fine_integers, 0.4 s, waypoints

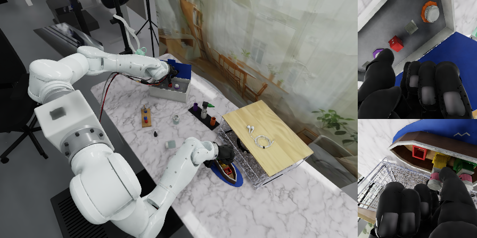R 481 -234 81, 27 19 -94, -78 61 -10, 17, tips 6 -128 191, 19 -145 184, 11 -119 114, 15 -111 103, 21 -115 96. L 579 356 123, 0 0 -100, 79 61 0, 33, tips -31 135 201, -23 167 201, -11 118 119, -7 114 105, 2 117 92. Camera 42 -428 964, 37 47 -80, 79 -61 0
48120,-23403,8132,-12505,25172,674,1657,633,-12790,19092,1943,-14546,18434,1060,-11912,11354,1486,-11088,10293,2078,-11466,9612,57921,35564,12261,13920,28142,-35,3305,-3111,13455,20131,-2315,16702,20126,-1118,11804,11893,-718,11439,10523,194,11722,9211

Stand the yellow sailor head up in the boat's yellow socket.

48068,-23303,6842,-12494,25192,776,0,579,-12816,19102,1942,-14556,18444,1059,-11912,11353,1469,-11096,10278,2074,-11468,9608,57925,35567,12268,13919,28147,-45,3582,-3084,13455,20131,-2289,16662,20114,-1118,11804,11892,-719,11440,10522,188,11730,9201
